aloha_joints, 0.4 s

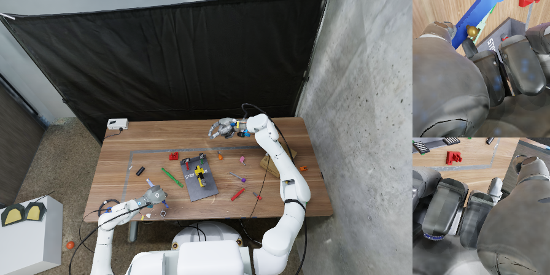R joints 6 -39 -34 -97 18 -56 59, 583 -34 414, -43 74 -51, -82 -10 56, 25, tips -40 -147 231, -39 -181 233, -13 -144 130, 6 -146 130, 25 -150 123. L joints 81 39 -29 -128 73 -63 -15, 387 260 125, 44 15 -89, 60 -78 17, 13, tips -33 151 233, -34 172 232, -12 143 138, 9 144 134, 28 149 125. Camera -86 2 1391, 56 -1 -83, -4 -100 -2
[1.409, 0.679, -0.509, -2.239, 1.283, -1.108, -0.263, 0.14, -0.033, 0.151, 0.233, -0.034, 0.172, 0.232, -0.012, 0.143, 0.138, 0.009, 0.144, 0.134, 0.028, 0.149, 0.125, 0.100, -0.687, -0.589, -1.698, 0.312, -0.976, 1.034, 0.27, -0.040, -0.147, 0.231, -0.039, -0.181, 0.233, -0.013, -0.144, 0.130, 0.006, -0.146, 0.130, 0.025, -0.150, 0.123]

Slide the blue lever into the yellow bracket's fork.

[1.466, 0.797, -0.619, -2.368, 1.485, -1.104, 0.074, 0.00, -0.033, 0.151, 0.233, -0.034, 0.172, 0.232, -0.012, 0.143, 0.138, 0.009, 0.144, 0.134, 0.028, 0.149, 0.125, 0.250, -0.648, -0.762, -1.566, 0.358, -0.963, 1.067, 0.27, -0.040, -0.147, 0.231, -0.039, -0.181, 0.233, -0.013, -0.144, 0.130, 0.006, -0.146, 0.130, 0.025, -0.150, 0.123]
